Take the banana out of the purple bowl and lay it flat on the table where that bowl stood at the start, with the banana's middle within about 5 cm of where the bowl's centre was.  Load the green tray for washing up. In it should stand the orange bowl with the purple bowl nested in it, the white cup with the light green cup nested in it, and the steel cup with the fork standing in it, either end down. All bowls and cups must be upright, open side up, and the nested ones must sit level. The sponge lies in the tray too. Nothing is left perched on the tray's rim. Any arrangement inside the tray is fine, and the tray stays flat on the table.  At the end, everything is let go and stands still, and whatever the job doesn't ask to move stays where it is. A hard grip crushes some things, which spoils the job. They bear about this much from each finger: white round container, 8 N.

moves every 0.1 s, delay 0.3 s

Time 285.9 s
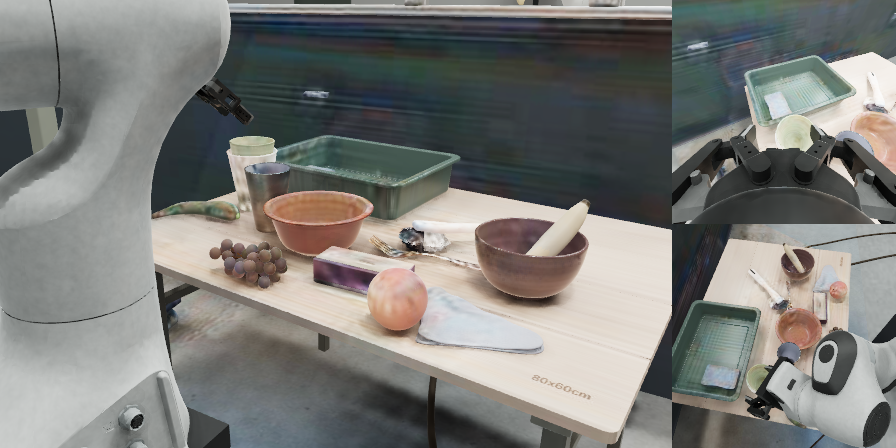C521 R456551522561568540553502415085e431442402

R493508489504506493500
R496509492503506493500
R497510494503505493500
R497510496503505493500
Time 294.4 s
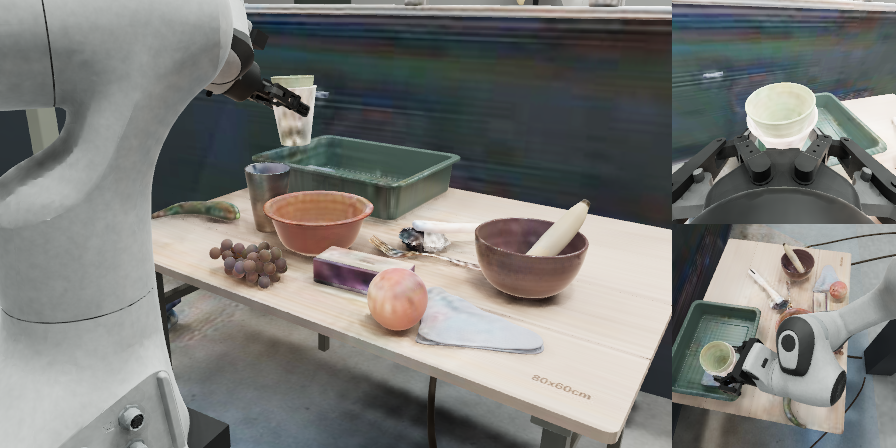C521 R481550539564549559567500426078e433451414

R526510543500489501500
R526510544500489502500
R524510544500488502500
R516508534500490501500
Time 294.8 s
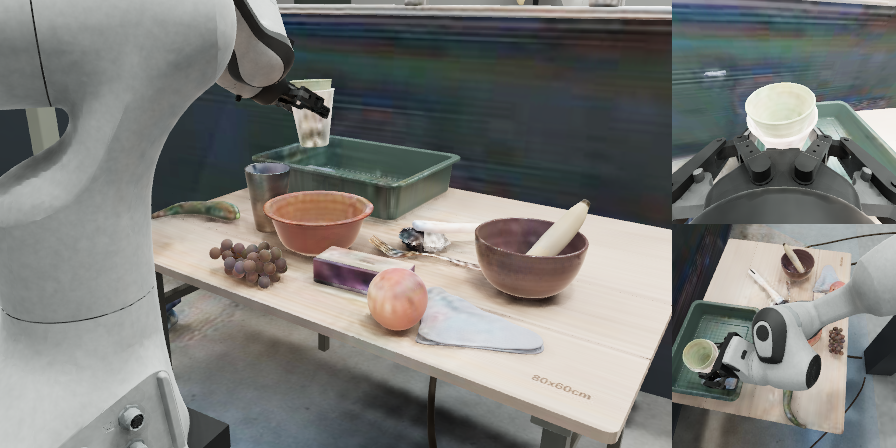C521 R488553548560549563573499432078e437458420

R514508532500491501500
R511507529500491501500
R509505529500491501500
R508503524500492501500
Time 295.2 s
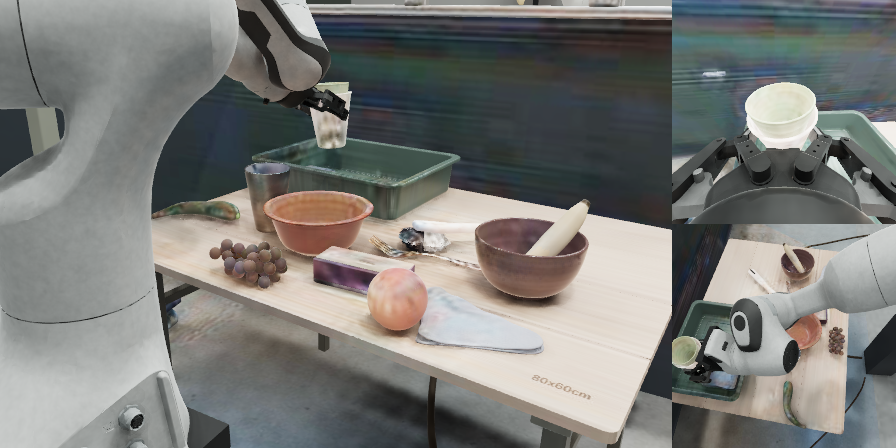C521 R497556558554550568579499438078e444467427

R507504521499492500500
R505504518499492500500
R503504516499492500500
R502504514499493500500
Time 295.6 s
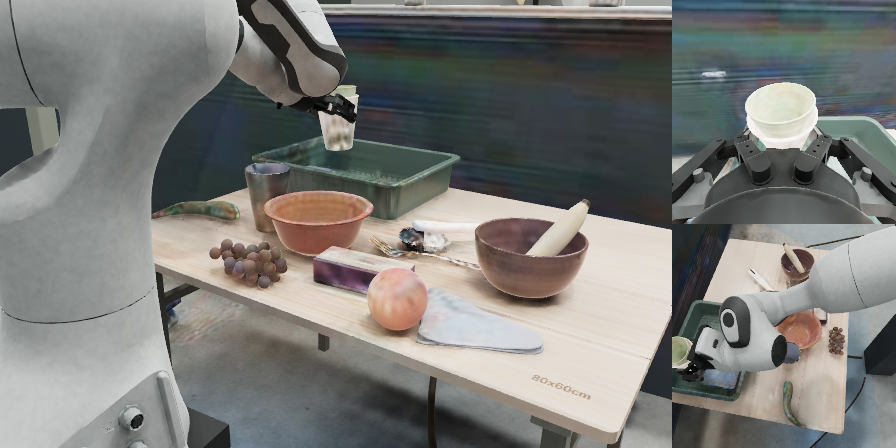C521 R500558564551549570581500441078e449473430

R502504513499493501500
R502504513500493501500
R503503513499493501500
R502501511500495501500
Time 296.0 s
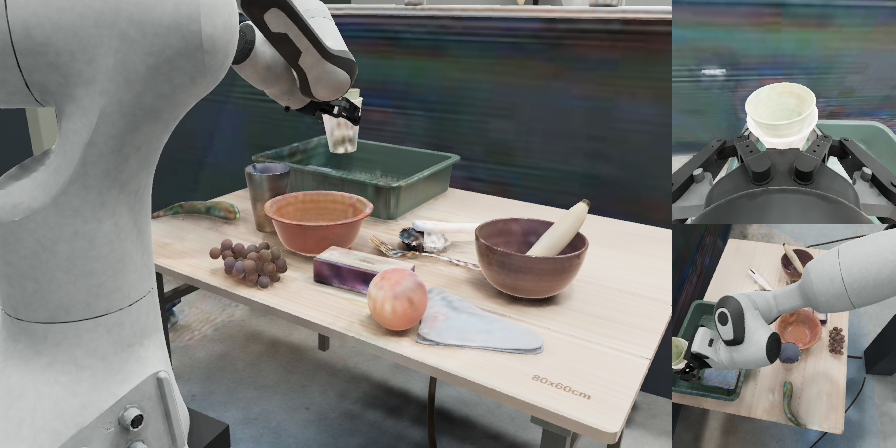C521 R502560566549549572583500444078e451477432

R500499509500496501500
R498498507500496501500
R497497506500496501500
R497496505499496501500
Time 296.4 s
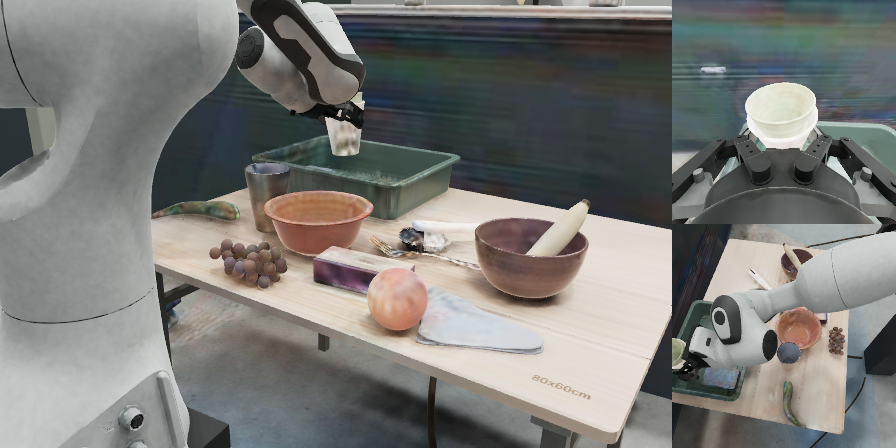C521 R503562568547550573584499446078e454480433

R498496504500497501500
R499497504
R500498502
hold
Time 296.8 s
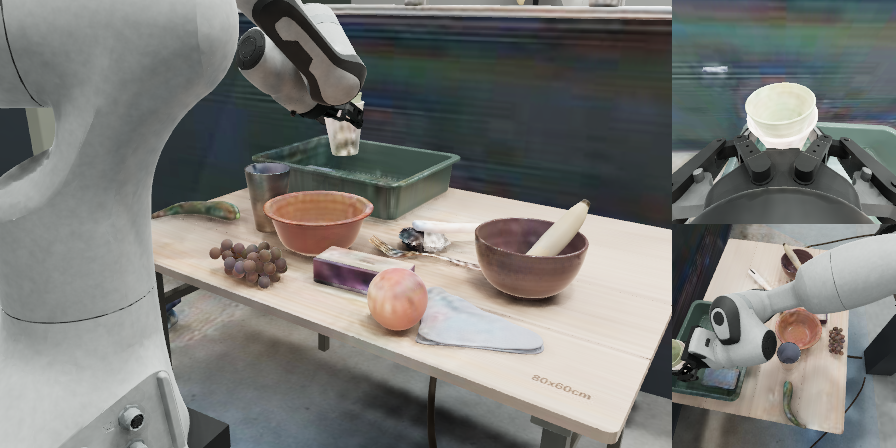C521 R503562569546549574585499447078e454482433

hold
hold
hold
hold
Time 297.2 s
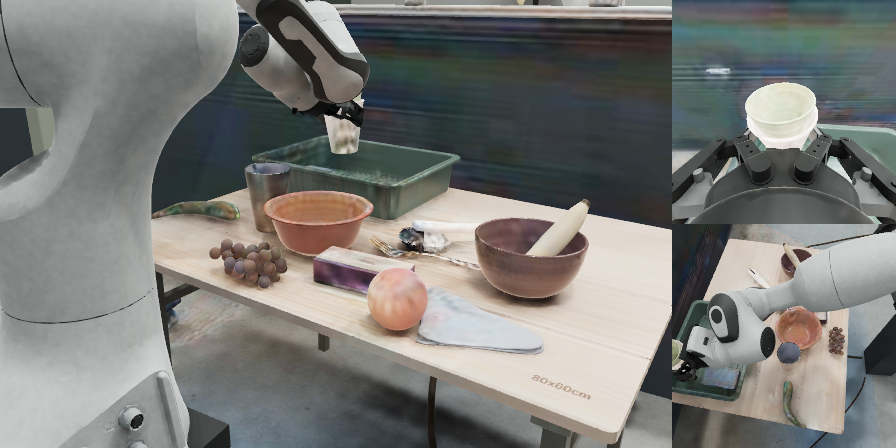C521 R503561570544550575586501449078e455482433

hold
R497511500
R494521500
R494521500
R494524500
R495522501
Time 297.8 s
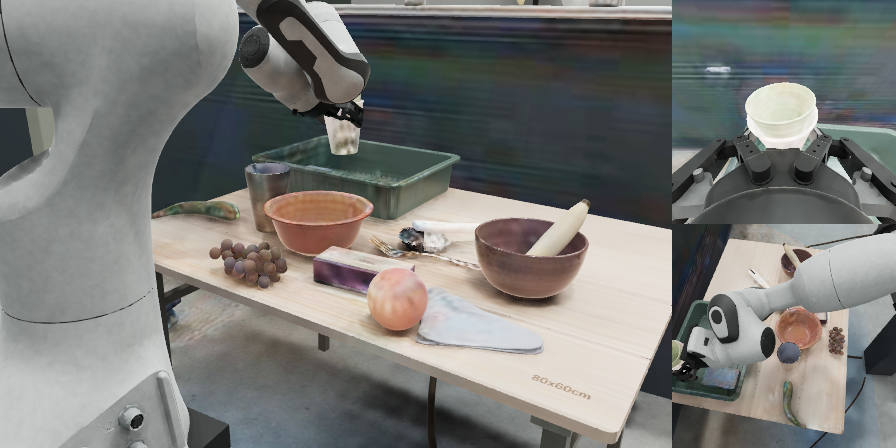C521 R503562570544550575586499450078e455483434

R496517501
R497512502
R498508503502502501500
R499505503503502500500
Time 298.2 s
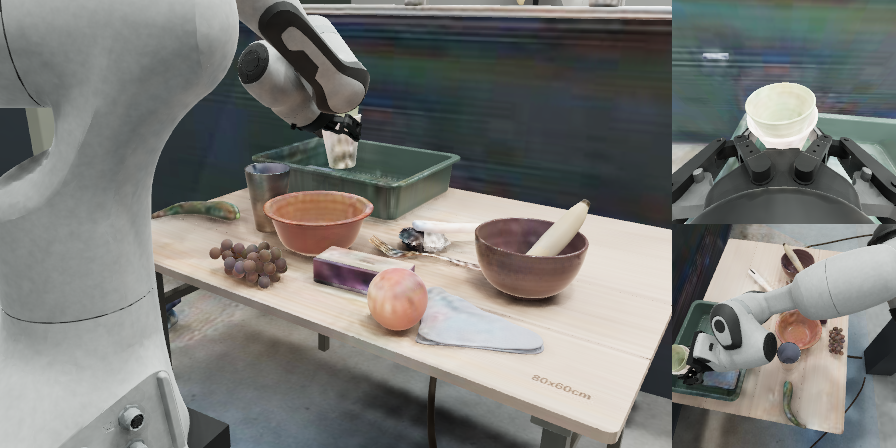C521 R502570569543551574587498451078e455486435

R500505503503502500500
R500506502503502500500
R501506501503503500500
R501506500503503500500
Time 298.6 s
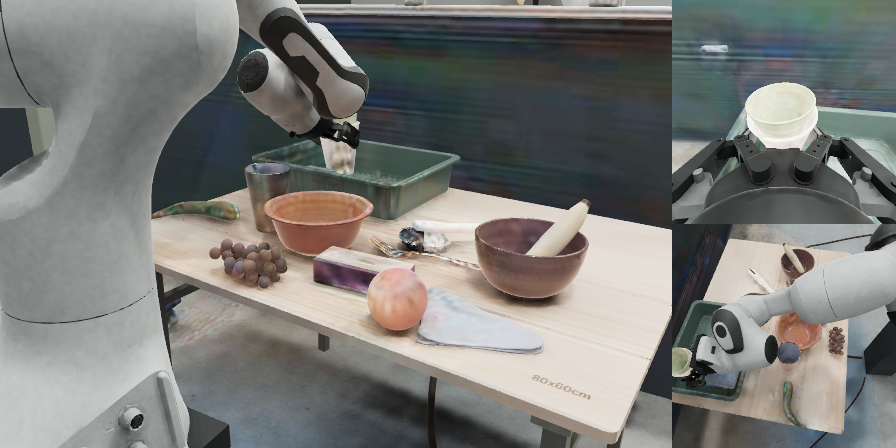C521 R501573569543552574587498451078e455488435

R501507499503503501500
R501507498503502501500
R501507498503502501500
R501504499503502500500
